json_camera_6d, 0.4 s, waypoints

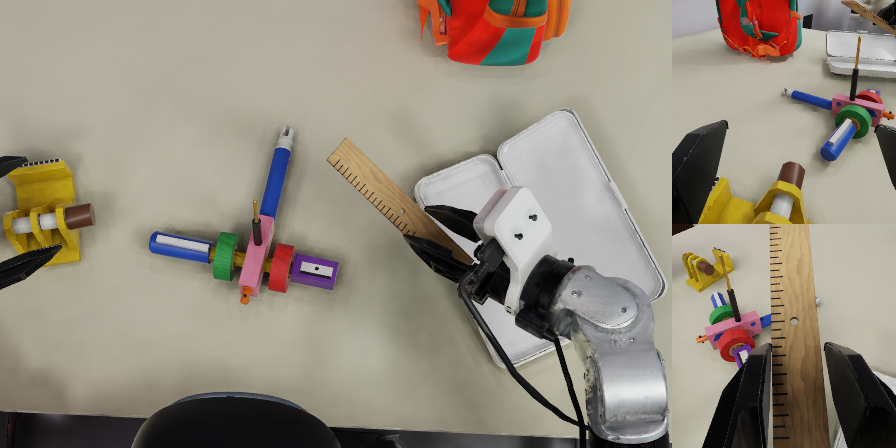R 77 5 818, -78 -43 45, 60 -71 37, 26. L -265 -14 834, 91 -37 18, 40 87 -29, 81. Camera 913, 0 -28 -96
{"right": {"position": [0.077, 0.005, 0.818], "rotation": [-0.156, -0.558, -0.815, 0.602, -0.708, 0.369], "gripper": 0.026}, "left": {"position": [-0.265, -0.014, 0.834], "rotation": [0.050, -0.333, -0.942, 0.403, 0.869, -0.286], "gripper": 0.081}}

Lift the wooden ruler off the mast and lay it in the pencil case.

{"right": {"position": [0.150, 0.032, 0.870], "rotation": [-0.187, -0.723, -0.665, 0.892, -0.409, 0.193], "gripper": 0.000}, "left": {"position": [-0.265, -0.014, 0.833], "rotation": [0.050, -0.332, -0.942, 0.403, 0.869, -0.286], "gripper": 0.081}}
